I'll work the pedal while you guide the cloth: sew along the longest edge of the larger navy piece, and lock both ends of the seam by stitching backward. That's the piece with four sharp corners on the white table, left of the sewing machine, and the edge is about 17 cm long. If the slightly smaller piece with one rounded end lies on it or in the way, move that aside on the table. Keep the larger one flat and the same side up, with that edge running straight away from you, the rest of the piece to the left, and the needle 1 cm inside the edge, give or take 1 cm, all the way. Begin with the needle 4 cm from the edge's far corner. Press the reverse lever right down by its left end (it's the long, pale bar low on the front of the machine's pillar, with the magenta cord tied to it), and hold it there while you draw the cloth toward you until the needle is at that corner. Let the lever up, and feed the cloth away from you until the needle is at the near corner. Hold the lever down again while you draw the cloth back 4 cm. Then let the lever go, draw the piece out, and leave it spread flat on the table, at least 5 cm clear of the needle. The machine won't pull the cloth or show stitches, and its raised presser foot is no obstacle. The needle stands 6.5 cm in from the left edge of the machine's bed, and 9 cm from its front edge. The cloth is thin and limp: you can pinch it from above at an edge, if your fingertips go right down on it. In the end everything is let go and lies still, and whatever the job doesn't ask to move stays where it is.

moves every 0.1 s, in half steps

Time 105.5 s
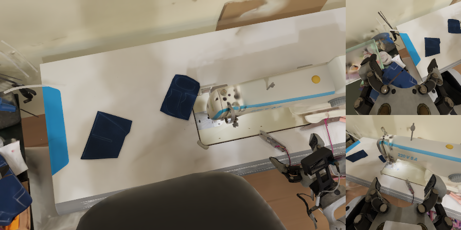C575 R576707286455531584588498548121e587665159 L382698276517555581598500479121e419687169

L519506510498500502494
L535514517494502501495
L573524534487504502483e498498498
L595532546485506503486e495500503
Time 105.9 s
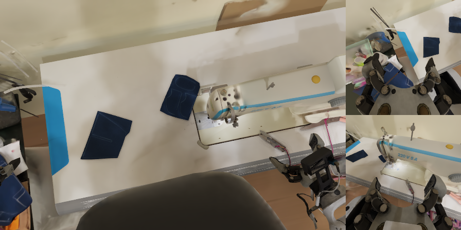C575 R576707286455531584588498548121e587665159 L388702280516560579598499481111e420688169

L615536550483510505478
L612536552483508505485
L614532554485508503478
L614532554485508503485
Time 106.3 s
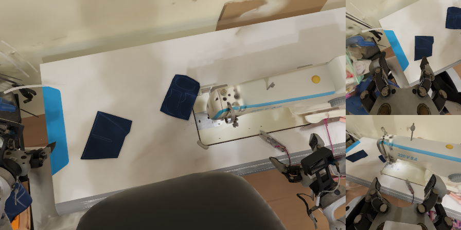C575 R576707286455531584588498548121e587665159 L412711291517571568597500476081e421691177

L614532554483508503479e489510557
L614532554483508503485e484506564
L608536551482508507478
L610536551483508505485
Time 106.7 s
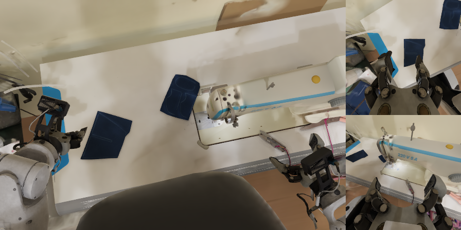C575 R576707286455531584588498548121e587665159 L433718301516580558596500473055e421693191

L614534554485508503478
L612534554485508505485e519500591
L612536552483508505482e519494593
L606538551485508505489
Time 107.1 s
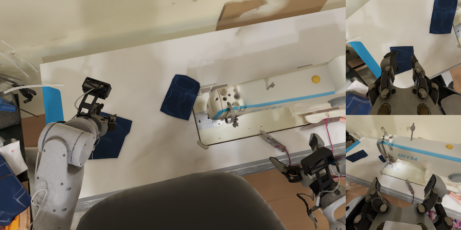C575 R576707286455531584588498548121e587665159 L455726311516587547595499469031e427693209

L604546550487506504493
L601554548487504504500
L601556548487504506500
L601554548487506506500e558472580
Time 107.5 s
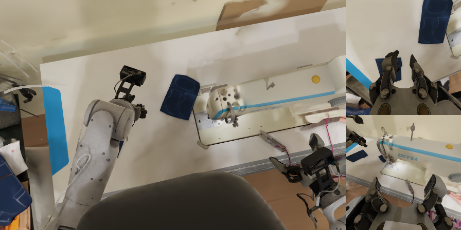C575 R576707286455531584588498548121e587665159 L472736320514591539595499467027e438692222

L593550544489506504500e557466576
L584546542489504504500
L560532530491502502500
L537518519
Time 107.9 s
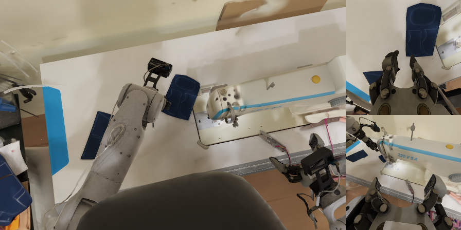C575 R576707286455531584588498548121e587665159 L490745328514594532594498465027e449685236

L513510508
L506504501
hold
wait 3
L502516500500502502500
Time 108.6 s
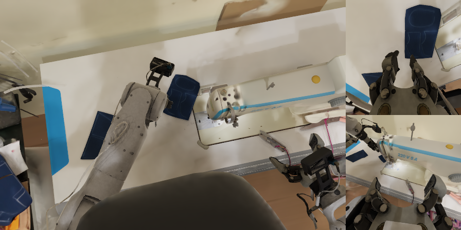C575 R576707286455531584588498548121e587665159 L491747329513594532594499465027e451684237

L504532501
L505540497
L505540497498504500500
L503532496
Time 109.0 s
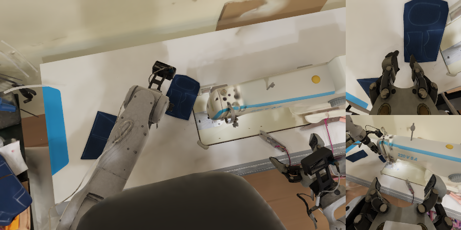C575 R576707286455531584588498548121e587665159 L492754329513594531593499463027e452683238

L500524498
L502514498
L502510498e489496506
L502506500500500500473e487496506
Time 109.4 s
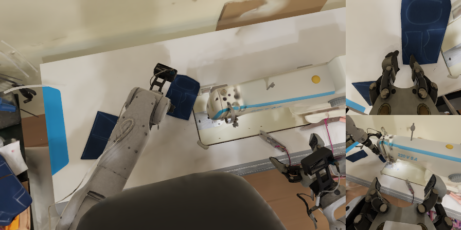C575 R576707286455531584588498548121e587665159 L493757328514594531593498463021e452682238

L494504501502500502473
L496502499500500500485
L498502500500500500493
L498500500500500500493
L498502500500500500493
L498502500
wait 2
L483498503502500502493
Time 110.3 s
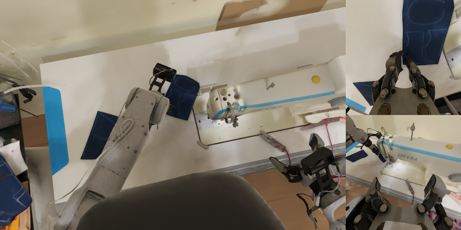C575 R576707286455531584588498548121e587665159 L492757329513594531593499463008e451682239

L470496509501500504493
L435494520504500511493
L409492530507500518493
L388494534508500520493
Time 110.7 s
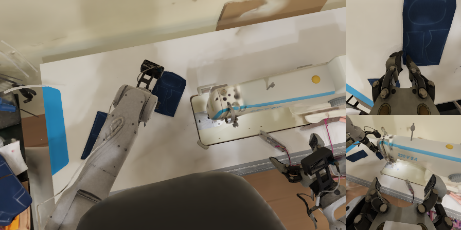C575 R576707286455531584588498548121e587665159 L477757333505594534592508463008e445682240

L389494536508500520493
L398494534507498518493
L411498530507500516493
L437502521504500511493
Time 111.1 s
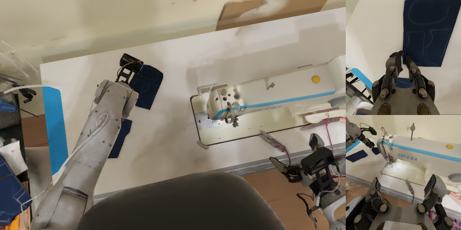C575 R576707286455531584588498548121e587665159 L458756339495592539591521464008e439680241

L459502511502500509493
L484498507501500504520
L493498503500500500520
L500498502500500500515
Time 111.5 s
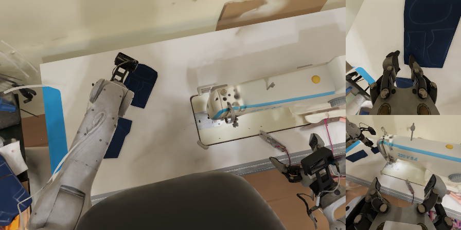C575 R576707286455531584588498548121e587665159 L455757340492592539590523464024e438679242

hold
hold
hold
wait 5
L501482494500502500500
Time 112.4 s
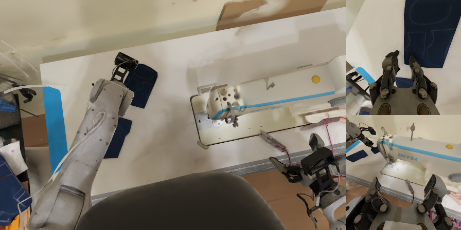C575 R576707286455531584588498548121e587665159 L455757340492592539590523464026e438679242

L500466490500504500500
L501466482502524498500
L503474472500542498500
L498488467500550502500
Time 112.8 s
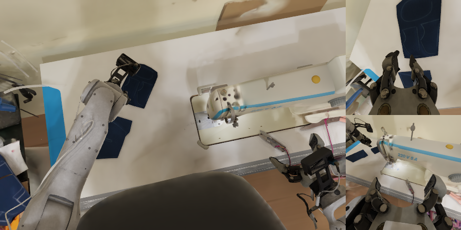C575 R576707286455531584588498548121e587665159 L456749336501591540580523445026e430681237

L502492470500554502500
L502496468500556500500
L500496467500558500500
L498498467500558500500
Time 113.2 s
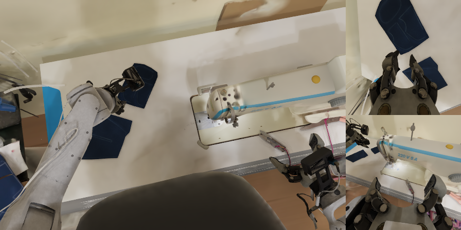C575 R576707286455531584588498548121e587665159 L457749329518591536551523417026e420680234

L499494471502556500500
L497492471502556502500
L500494469500558502500
L497494471500556502500
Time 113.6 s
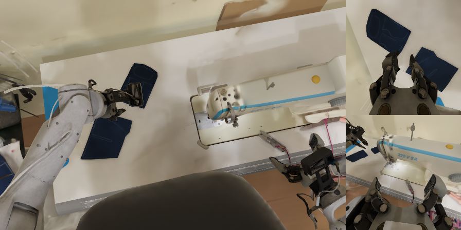C575 R576707286455531584588498548121e587665159 L458747323533591526512523403026e412674235

L495496471500556502500e453428536
L491498472499554504500e458420541
L484500475500550508500
L487500481501534506500
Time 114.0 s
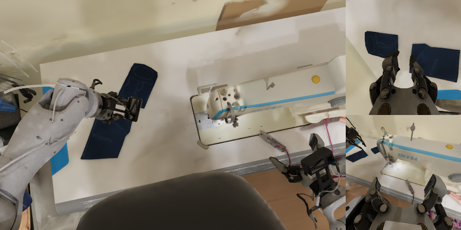C575 R576707286455531584588498548121e587665159 L459746319539591514478524405026e406662241

L492500486500520502500
L493502493500508502500e493472513
L493502497e496480509
L490502498
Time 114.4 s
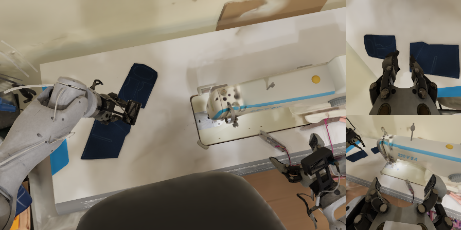C575 R576707286455531584588498548121e587665159 L458746318539591511470524408026e405658244

L496502497
L499502496
L499502496
hold
L493520495
L489536492
L488546490
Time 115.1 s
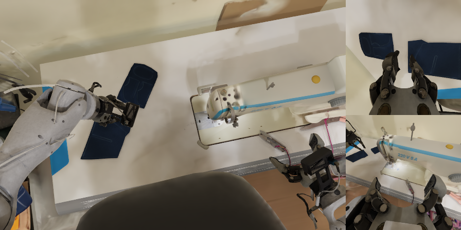C575 R576707286455531584588498548121e587665159 L456749317539592511470524408026e405658243

L492546488e510498510
L495536493e510492514
L494524497
L502512502
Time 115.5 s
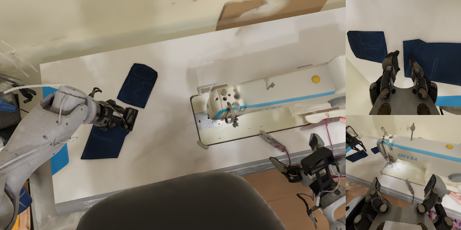C575 R576707286455531584588498548121e587665159 L454756315538592511470524408026e406658245

L504510501
L502508500500500498474
L502504498498500498474e504488511
L502502498498500500486e504488511
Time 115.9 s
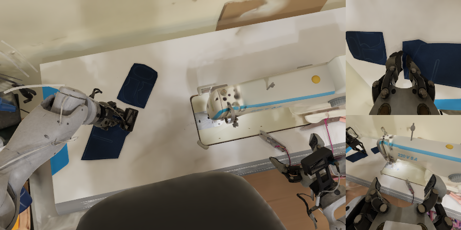C575 R576707286455531584588498548121e587665159 L455758315540591510471523407008e407658246

L500500502500502502493
L502500502502502500493
L502500502502500500493
hold
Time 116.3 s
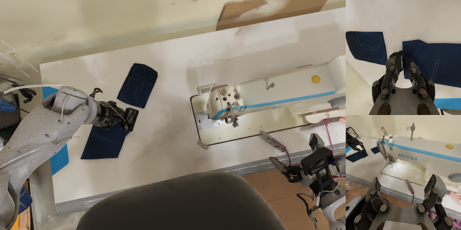C575 R576707286455531584588498548121e587665159 L455758315539592511470524408008e408657246

hold
hold
hold
L500498498498494500493
L500498498498486502493
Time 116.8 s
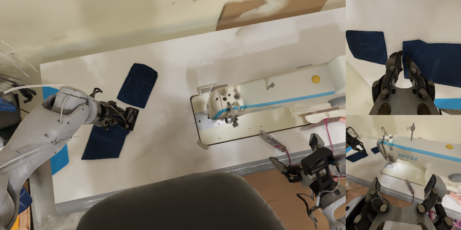C575 R576707286455531584588498548121e587665159 L455758316539592511471523407008e407657246

L503498494496470501493
L507498493494458499493
L510498490492452499493e482516474
L512498490492450499493e486514477
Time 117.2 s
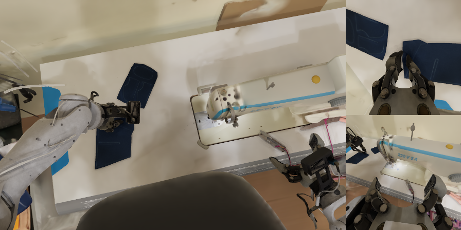C575 R576707286455531584588498548121e587665159 L456757315533593519504519402008e404661241

L510498490492450499493
L510498490493450497493
L508500487493450497493
L508500489493450497493
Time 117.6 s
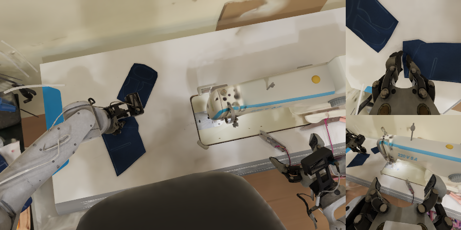C575 R576707286455531584588498548121e587665159 L457757313525593526541514410008e403665237

L510500488493450495493
L512498490495450495493
L510500488495452495493
L512500490493452495493
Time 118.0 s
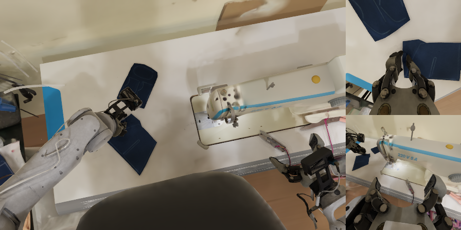C575 R576707286455531584588498548121e587665159 L458757312518594530569510428008e403668233

L514500490493452493493e518536479
L516498491496450491493e521538475
L514500488498450491493
L516500489498452491493
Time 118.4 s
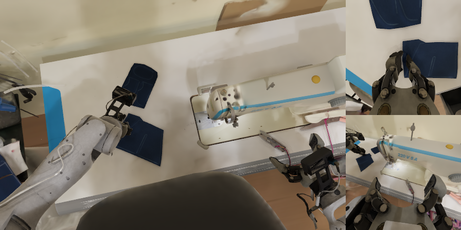C575 R576707286455531584588498548121e587665159 L459757310509594533593504463008e407675229

L516502491498456491493
L514502490497462493493
L511502494497474495493
L509500496499484496493
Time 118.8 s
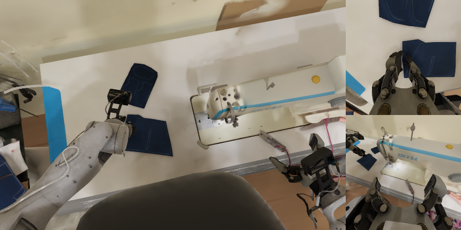C575 R576707286455531584588498548121e587665159 L461757309505594533599500486008e410679228

L504498499500492498520
L504500499500498498520
L504498501500500500515
hold
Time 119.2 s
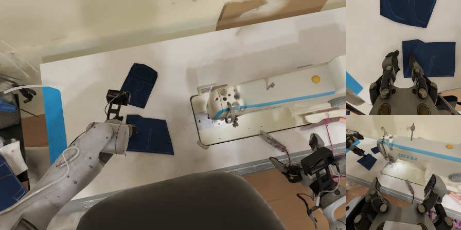C575 R576707286455531584588498548121e587665159 L461757309504594533599499489026e410679227

hold
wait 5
L504484501500502500500
L507468503500504500500
L510464510502524502500
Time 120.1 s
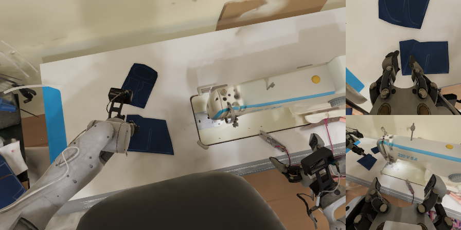C575 R576707286455531584588498548121e587665159 L464753309506594533599499484026e410678229

L510470510503540505500
L510482510503548507500
L510492510502554509500
L508496512504554509500
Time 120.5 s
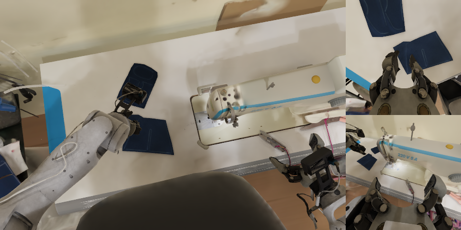C575 R576707286455531584588498548121e587665159 L468749310514594531586504448026e408673232

L506496511507554507500
L508496512507554507500e500488512
L506498511507554507500e504490513
L512496512505552505500
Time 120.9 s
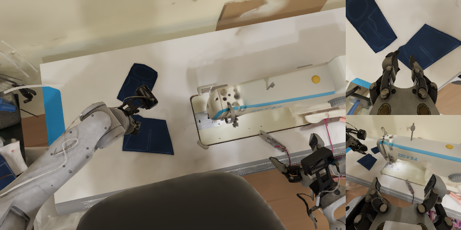C575 R576707286455531584588498548121e587665159 L469749312521594528561510421026e407671235

L514494513506554503500
L514494513507554503500
L512496512507554503500
L514496511508554501500
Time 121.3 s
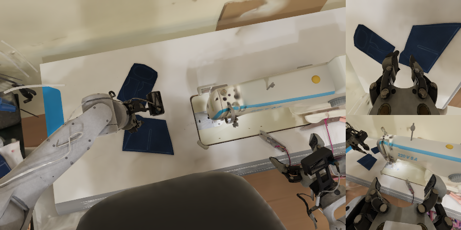C575 R576707286455531584588498548121e587665159 L473748314531593521519516403026e408666241

L512494512508554501500
L510496510508550501500
L510496510508546501500
L505498505504532501500
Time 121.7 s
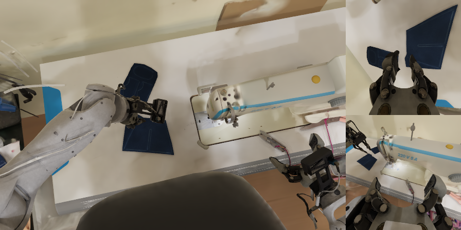C575 R576707286455531584588498548121e587665159 L476747316537592514484521404026e411662246

L501498504502518500500
L500500502500508500500e503476517
Le501480514
L496502501
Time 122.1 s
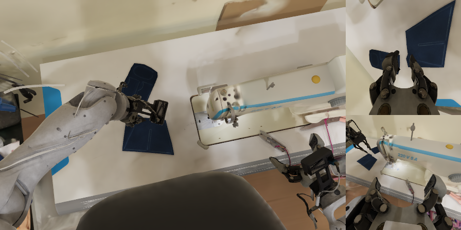C575 R576707286455531584588498548121e587665159 L476747316538592512478522405026e411658248

hold
hold
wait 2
L498516500
L498534498
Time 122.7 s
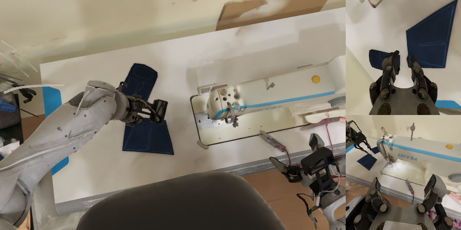C575 R576707286455531584588498548121e587665159 L476748317538592513478522405026e412658249

L495544493
L496544491500502502500e515498509
L497534495e514492513
L494526497
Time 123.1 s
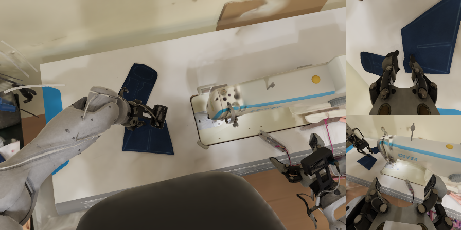C575 R576707286455531584588498548121e587665159 L476756315538592512477522405026e415659250

L498516502
L498512500
L498506498500500500474
L498504498500500500474e504488509
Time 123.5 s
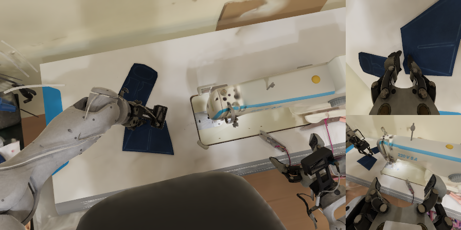C575 R576707286455531584588498548121e587665159 L476758315538592513478522405011e416659250

L500504500500502500486e504488509
L498500500500502502493
L498500500500500500493
L498500500500500500493
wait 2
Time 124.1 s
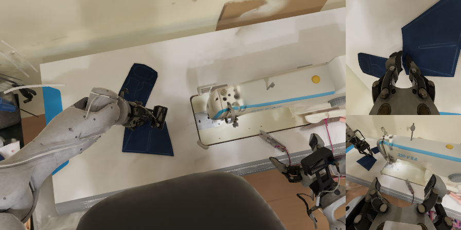C575 R576707286455531584588498548121e587665160 L476758315538592512477522405008e416658251

R513508507496504499490 L501496496498492502493
R524516515494508497490 L505494493496486501493
R553532532489518494467 L517494485494472499493
R575546545483526495472 L520498479492458499493
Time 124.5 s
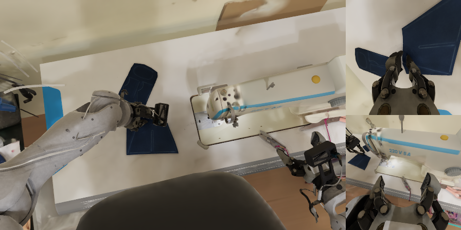C575 R583712290464538585592499539094e588668162 L477757314534593516493519402008e414660249

R584550550479530494460 L526500472490452498493
R586552553479530494468 L526500472490450498493
R587550555480530496460 L528500471489450496493
R589552557480530496465 L526500470489450494493
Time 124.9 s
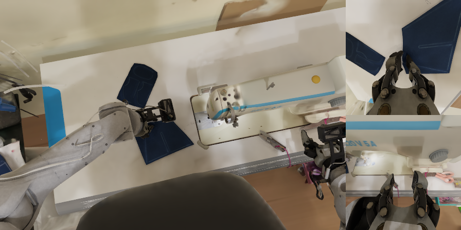C575 R602724299486554583599500517041e593677172 L481757309528594521530513406008e413665245

R577552557480526498460 L526500472491450494493
R565554557480524500473 L526500470491450494493
R535552553484514499481 L528500471489450492493
R507550548488504500493 L530500469491452492493
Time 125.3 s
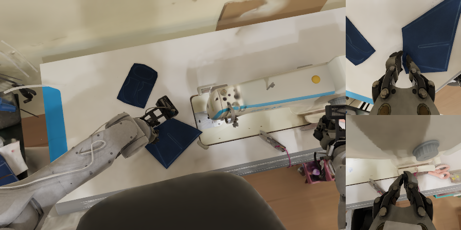C575 R612736309498565576600501503000e598685185 L485757305522594526564506424008e414671240

R496538534492500500500 L530500471491450492493e520542469
R498524522494500499500 L532500469492450490493e522544468
R498512510 L532500471494450489493
R499502506 L532500471494452489493
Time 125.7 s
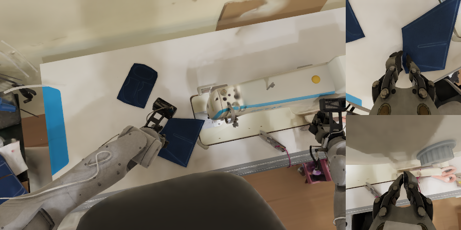C575 R612740313498568574600500503000e599687190 L490757300517594529588499453008e418679234

R500500502 L530500471494452489493
L530500471496450489493
L530500471498450489493
L532498471498452487493
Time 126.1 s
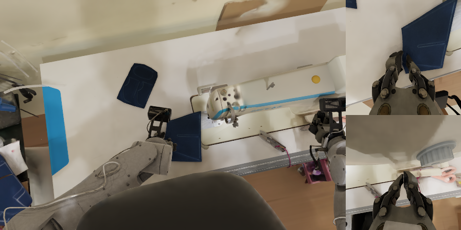C575 R612740313498568574600500503000e599687190 L495757295512594533599491490008e424685229

L546498482498462489493e559542456
L559500491500470492493e578540464
L570504497497482493493
L568504505
